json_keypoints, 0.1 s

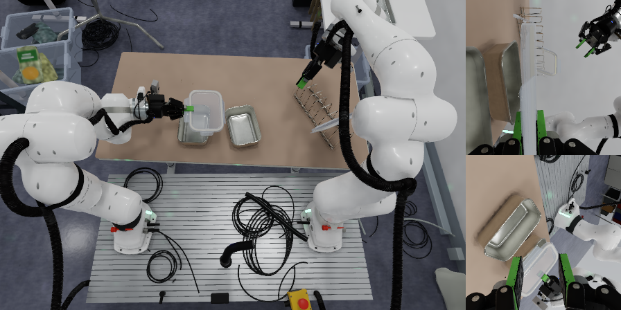R 430 -273 256, -55 54 -64, -69 13 71, 40. L 395 158 132, 8 -99 -15, 0 -15 99, 14. Camera -206 -5 1080, 39 -1 -92, -1 -100 1
{"right": {"points": [495.7, -337.9, 332.3, 450.8, -276.7, 234.7, 409.3, -268.6, 277.3]}, "left": {"points": [386.1, 276.5, 150.6, 395.2, 155.6, 148.9, 395.1, 160.9, 115.3]}}

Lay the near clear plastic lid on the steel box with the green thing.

{"right": {"points": [474.9, -350.8, 348.3, 438.5, -300.8, 241.1, 391.1, -293.7, 277.4]}, "left": {"points": [383.1, 306.2, 142.3, 384.1, 186.4, 130.5, 384.1, 190.0, 110.8]}}
